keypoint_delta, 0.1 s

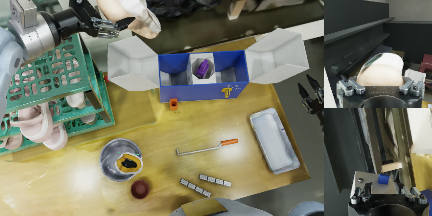R 508 947 369, -32 14 94, -17 96 -20, 50. L -85 545 402, 73 34 59, 61 5 -79, 89. Camera 1178, 0 96 27, 100 0 0

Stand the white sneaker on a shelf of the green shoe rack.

R500500500501496501499505499 L475493494473494542517498475
